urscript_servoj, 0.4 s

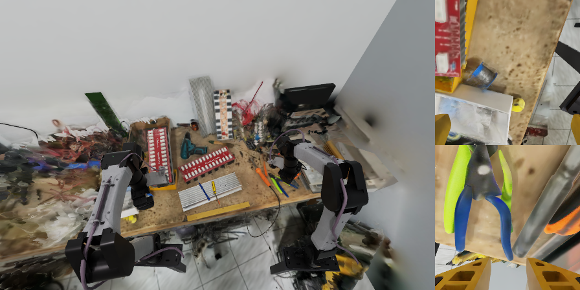R joints 11 109 78 -63 15 -35, 330 -287 71, -3 -25 -97, 73 -66 15, 27. L joints 10 72 67 -83 1 77, 194 344 185, 5 0 -100, -92 -40 -4, 94. Camera -103 52 866, 62 2 -78, 2 -100 0
servoj([0.1940, 1.9069, 1.3568, -1.1065, 0.2536, -0.6147]) # right
rq_move(183) # right
servoj([0.1772, 1.2503, 1.1705, -1.4496, 0.0178, 1.3452]) # left
rq_move(1) # left

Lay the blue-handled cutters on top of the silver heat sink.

servoj([0.1947, 1.9043, 1.3116, -1.0531, 0.2727, -0.6465]) # right
